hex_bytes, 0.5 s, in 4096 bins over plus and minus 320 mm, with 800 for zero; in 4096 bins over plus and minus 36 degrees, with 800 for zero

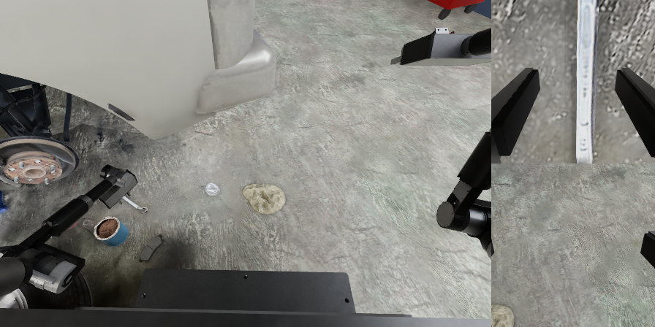R 429 336 562, 2 65 76, 100 -1 -2, 82. L -553 963 490, -24 96 14, 54 1 84, 42. Base. Camera 1003, 0 81 58, 100 0 0

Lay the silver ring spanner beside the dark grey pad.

8008008008008008000017F280B83C7FC7918067AA800800800
